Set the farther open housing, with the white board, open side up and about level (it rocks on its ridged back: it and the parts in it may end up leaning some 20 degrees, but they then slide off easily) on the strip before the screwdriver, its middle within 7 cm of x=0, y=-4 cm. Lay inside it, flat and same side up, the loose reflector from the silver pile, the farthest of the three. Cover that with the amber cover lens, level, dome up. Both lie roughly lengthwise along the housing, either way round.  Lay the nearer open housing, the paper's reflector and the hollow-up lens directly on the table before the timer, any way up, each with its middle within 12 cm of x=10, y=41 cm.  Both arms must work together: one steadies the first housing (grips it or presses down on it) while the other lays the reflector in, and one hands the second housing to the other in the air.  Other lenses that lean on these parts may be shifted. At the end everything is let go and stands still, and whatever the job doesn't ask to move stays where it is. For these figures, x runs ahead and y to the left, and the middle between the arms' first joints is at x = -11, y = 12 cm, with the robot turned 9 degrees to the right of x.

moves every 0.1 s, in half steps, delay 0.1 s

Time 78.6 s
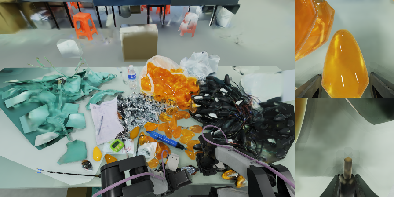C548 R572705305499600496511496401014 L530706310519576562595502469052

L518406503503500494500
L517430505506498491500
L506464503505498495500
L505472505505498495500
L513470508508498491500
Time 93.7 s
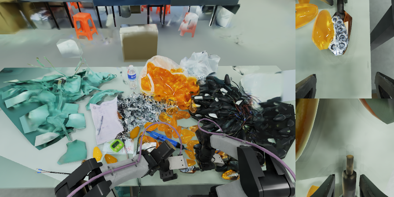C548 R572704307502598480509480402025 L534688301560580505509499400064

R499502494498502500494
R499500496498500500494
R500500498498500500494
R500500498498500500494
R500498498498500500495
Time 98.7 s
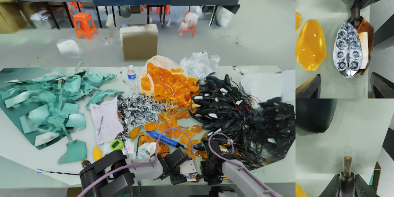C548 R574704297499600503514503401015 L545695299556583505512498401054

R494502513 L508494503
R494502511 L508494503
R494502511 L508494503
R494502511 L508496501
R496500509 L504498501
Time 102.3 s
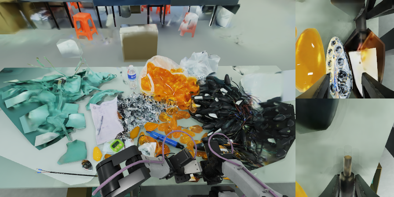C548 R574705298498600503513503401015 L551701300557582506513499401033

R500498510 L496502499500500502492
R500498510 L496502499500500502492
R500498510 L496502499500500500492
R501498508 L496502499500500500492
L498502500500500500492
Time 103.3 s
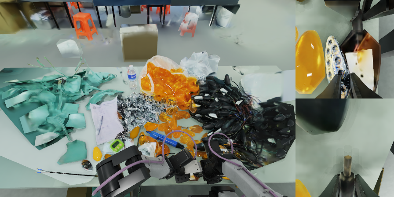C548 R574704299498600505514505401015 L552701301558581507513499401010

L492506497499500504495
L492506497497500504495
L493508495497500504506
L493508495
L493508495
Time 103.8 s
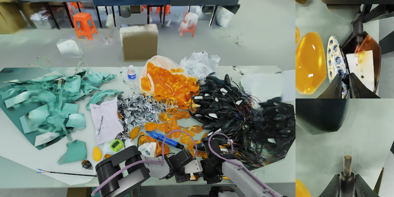C548 R574704299498600505514505401015 L552700301558581508513500401008

L493502495
L493496495
L496494489
L499492484497500506500
L499494484
L501494482
L502496480
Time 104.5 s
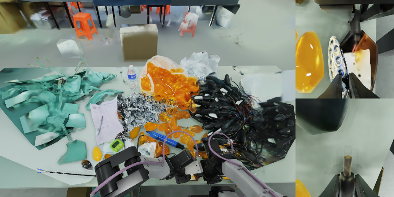C548 R574704299498600505514505401015 L552700300557582508512501401007

L504496476495498503500
L504496478495498503500
R499500506 L503498482493498503500
R499500506 L501498484493500503500
R499500508 L501498484494500501500
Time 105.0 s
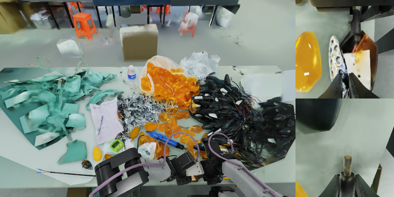C548 R574704298498600503514504401015 L552700299556583510514502401007

R499500508 L501498484494500501500
R499500506 L501498484494500501500
R499500504 L501498486494502501500
R499500504 L500498488494502501500
R499500506 L500498488494502499500
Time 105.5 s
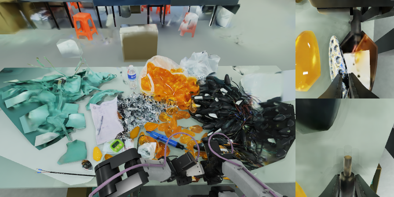C548 R574704298498600503514503401015 L552699298555583510515502401007

R499500506 L502498490
R499500506 L502500490
R499500506 L501500492
R499500506 L501500492
R499500506 L501500492
R499500506 L501500492
R499500506 L501500492
R499500506 L501500492
R499500506 L501500494
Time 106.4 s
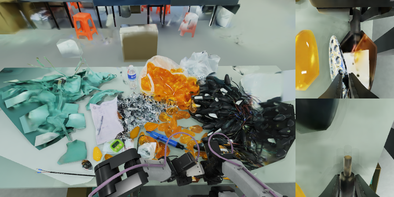C548 R574704298498600502514503401015 L552699298555583509515501401007

R499500506 L501500494
R501500508 L503500496
R501500508 L503500496
R501500508
R499500508
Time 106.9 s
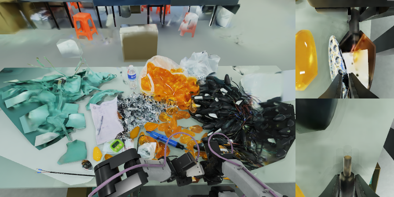C548 R574704297498600502515502401015 L552699297555583508515500401007

R499500508
R499500508 L501498504504500501500
R501500508 L498496512510500502500
R501500506 L495492517516498503500
R501500506 L492486521520496502500
R499500506 L485482528526494503500
R499500504 L482480533532494504500
L469482539539492507500
R501500496 L456484543545492510506
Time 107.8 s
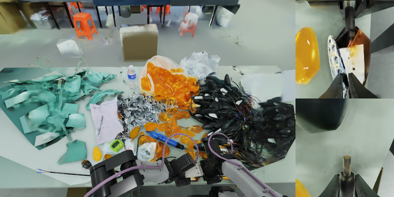C548 R574704299498600505515505401015 L549698297554583512514505401006

R502500490 L445484547549492511500
R502500488 L441482556553490510500
R501500482492500499500 L461480558546488506500
R502502478490498498500 L468474563548488505500
R502502476490498498500 L473470568548486503500
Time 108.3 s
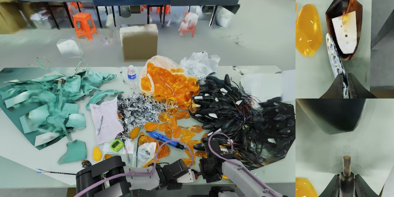C548 R573704301498600508514509401015 L539699296550584521509519402005

R502502478490500498500 L469468570551484501500
R502502480490498498500 L479468569545482500500
R504502480490500498500 L483466572543482500506
R503502482492500499500 L485464572543480498500
R502502486494498499500 L483464574543478498500
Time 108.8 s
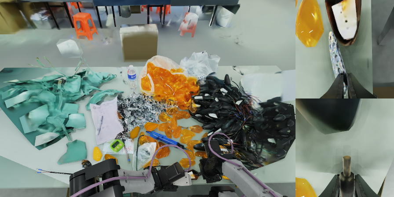C548 R573704301498600507513508401015 L534700296549583527505528404004

R502500490 L482462576543478498500
R501500494 L484460576543478498500
L482460576543478498500
L487458573541478495500
L495458572538476495500
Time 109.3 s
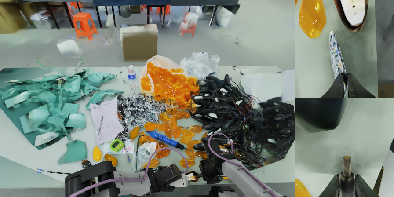C548 R574704299498600505513505401015 L531700297547582532503535406004

L499456571536476494500
L504456570534476494500
L504456568532478492500
L504456566532478492500
L507458562530480491500
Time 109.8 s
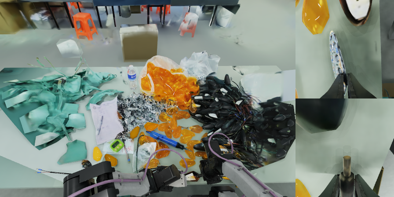C548 R574704299498600505514505401015 L530700298546581535504538408004

L506460556528480493500
L501466549523482494500
L501474539517486497500
L497482528513490498500
L497492518508492501500
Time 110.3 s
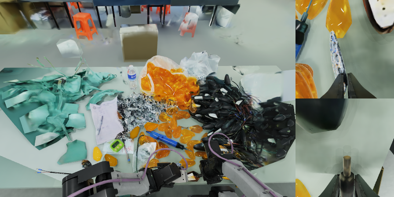C548 R574704299498600505514505401015 L531696304547575546511546412004

L495498507504496503500
L496502501
L496504497
L499504496
L499504496
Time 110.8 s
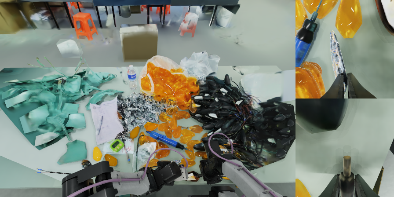C548 R574704299498600505514505401015 L531695306546574550514549414004

L499504496
L497504495
L497506495
L499504496
L501502496
L500502498
hold
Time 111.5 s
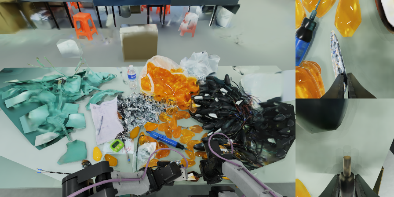C548 R574704299498600505514505401015 L530695306545574549513549414004

hold
hold
L490518486
L480534474
L480542478
L484540489
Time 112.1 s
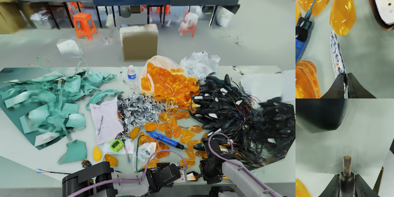C548 R574704299498600505514505401015 L529697304546575548511549413004

L495526503503494496500
L497520506503494496500
L495514505503494496500
L493512503
L489510502502496498523
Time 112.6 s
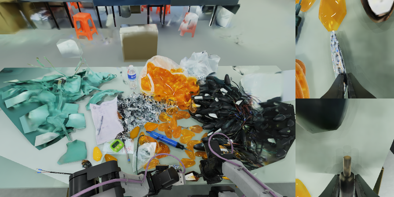C548 R574704299498600505514505401015 L529701303546575548511548413004

L487512502502496500523
L487512502502496502513
L487512502
L489510502
L492508501
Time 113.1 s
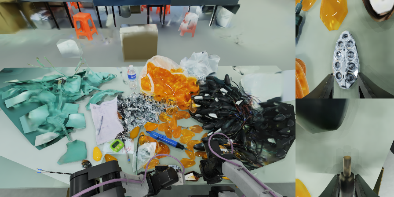C548 R574704299498600505514505401015 L528702303546574549512549414026

L498504500
hold
hold
hold
L501496494
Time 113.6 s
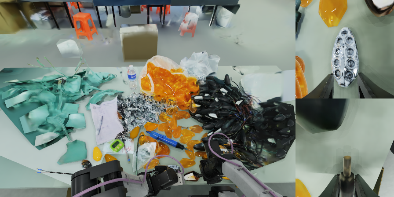C548 R574704299498600505514505401015 L528702303545574549513549414026

L502492488
L496482491484498499532
L489474496470496499532
L489472504456496496516
L489480502450498495500
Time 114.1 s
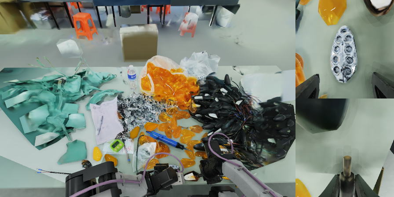C548 R574704299498600505514505401015 L527700303545577546515544411057

L485498491447502499500
L483504483447506501500
L489500480454506498500
L493496482456506496500
L493498482456508496500
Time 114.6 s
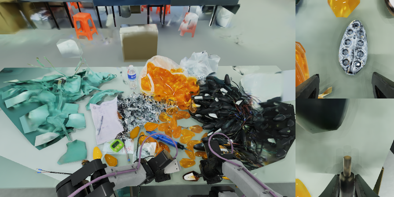C548 R574704299498600505514505401015 L524699306545585527522519404058

L493498484458508496500
L497498483470510497500
L502496478480512496500
L504496478488512498500
L502494486492508499500
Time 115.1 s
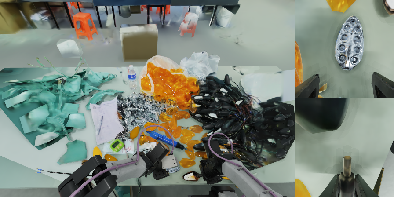C548 R574704299498600505514505401015 L523699306546588513523502403058

L504494491494508499500
L504494491494508499500
L503494492494506499500
L503496496
hold
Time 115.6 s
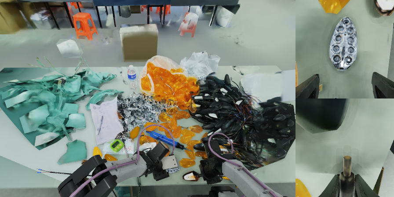C548 R574704299498600505514505401015 L523698304547588509520499402058

hold
hold
hold
hold
L509506508502508502500
L516512511501516504500
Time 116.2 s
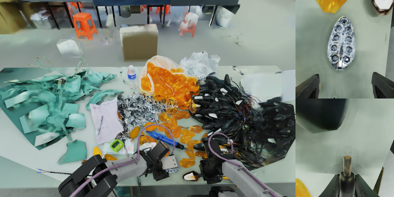C548 R574704299498600505514505401015 L523698304547588507519498402058

L524518514501524504500
L524520512501528504500
L523526506502522502500
L524530500500514500500
L519528495500508500500
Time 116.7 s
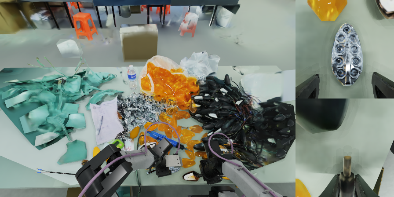C548 R574704299498600505514505401015 L527703307544590501508498400058

L521522498503506496500
L520512502505504495500
L518508501505504495500
L513508498
L507508495
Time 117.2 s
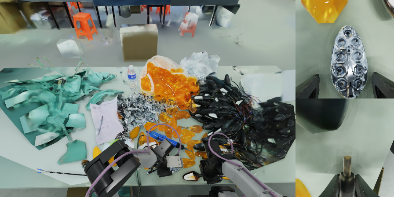C548 R574704299498600505514505401015 L529706308545589501506498400058

L503508492
L501508492
L501508492500502502495
L502508490500502502495
L499508492498500502492
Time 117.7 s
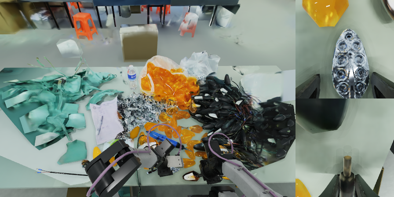C548 R574704299498600505514505401015 L530706308546589502505499400055

L496506491498500502492
L493506495498498502492
L493506495497498504492
L493506495497498504492
L493506495497498504492
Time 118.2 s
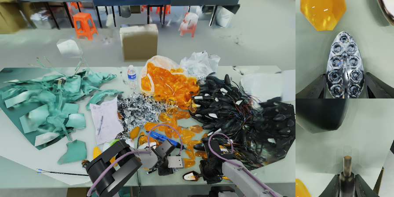C548 R574704299498600505514505401015 L531706308546589501504499400042

L491506494497498504495
L493506495497498504495
L493488493497500504506
L494470491
L503438484
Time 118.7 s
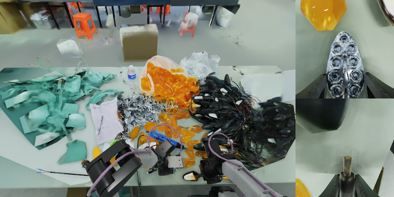C548 R574704299498600505514505401015 L531706307546589501504499400041

L510406479
L519412493505498495500
L521432510508496491500
L510464514505496495500
L509474516505498495500
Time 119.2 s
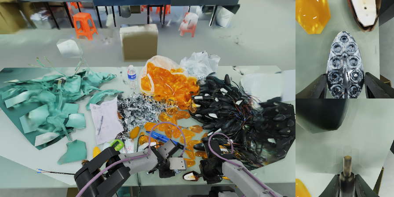C548 R574704299498600505514505401015 L530698302543590498504496400041

L515470519507498493500
L519470520510498492500
L519470520510500492500
L514476515508500491500
L510482510505500493500
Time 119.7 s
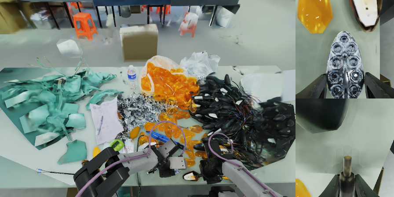C548 R574704299498600505514505401015 L531697303543590499505497400041

L505490505
L506496503
L504498503
L504498503
L504498503
hold
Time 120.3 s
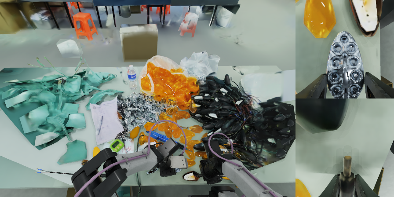C548 R574704299498600505514505401015 L532695304545589500505498400041

hold
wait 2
L525498484501496494500
L552494469500492488500
L569494457501488484500
L548498472498486489500
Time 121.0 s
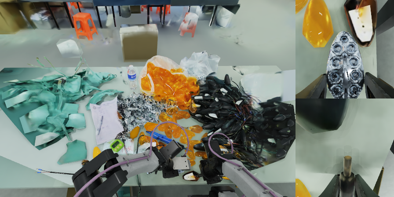C548 R574704299498600505514505401015 L537694301548587502504500400041

L541510487497482493500
L536522494497482495500
L540526491498486498500
L538524491498488498500
L533518496499490496500
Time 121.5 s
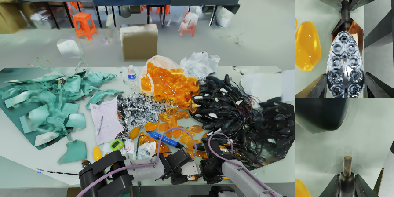C548 R574704299498600505514505401015 L546694297553584504509499400041

L529514499501490496500
L520514500500492498500
L516520501500494502500
L511524504498494502500
L509530504497494504500
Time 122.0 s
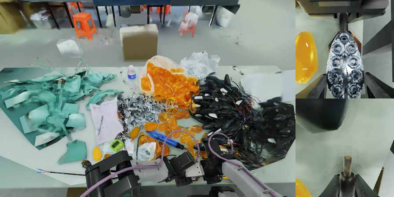C548 R574704299498600505514505401015 L550695296556583506512500401041

L506534501
L506528501
L504522499
L502516498
L500516498
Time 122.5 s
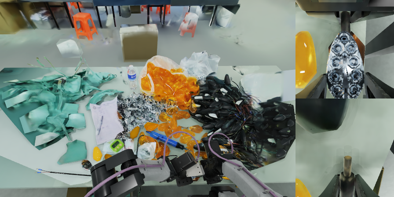C548 R574704299498600505514505401015 L551697297556583506513499401041

L500516500
L498516500
L498514498
L498510498
L500506500
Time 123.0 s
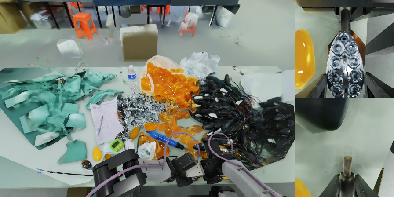C548 R574704299498600505514505401015 L552698296555583507514499401041

hold
hold
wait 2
L500502498502502500500
L501504496
L501508496
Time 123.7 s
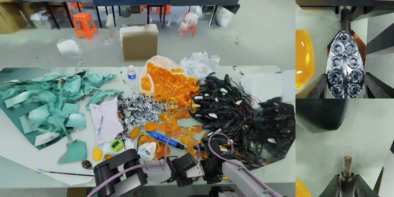C548 R574704299498600505514505401015 L552699296555583507514499401041

L501512496
L499510496
L496508497
L496506497
L495506495
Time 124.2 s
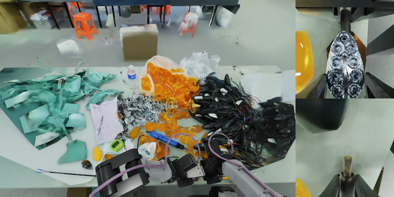C548 R574704299498600505514505401015 L553700296555583507514500401041

L495506495500502502514
L495506495500502502509
L492506497
L494506497
L495506495
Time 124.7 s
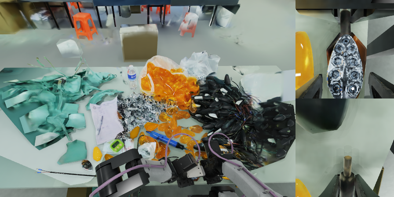C548 R574704299498600505514505401015 L553700296555583507514500401051

L496504497
L496502497
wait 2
L496484499
L494466501
L475456516
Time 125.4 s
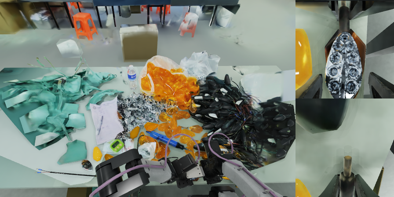C548 R574704299498600505514505401015 L552701296554584507513499401051

L462444532
L461452550501502492514
L460474552500504490514
L466494541498508489507
L478500531498510487500
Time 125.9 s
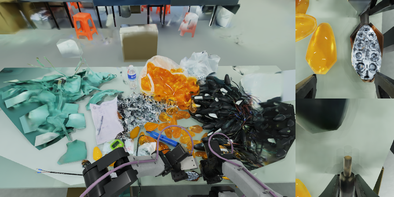C548 R574704299498600505514505401015 L545696304555583508515500401064

L495492526501510484500
L504490523503510482500
L505494519501508486500
L503498517500506488500
L503498517500506490500
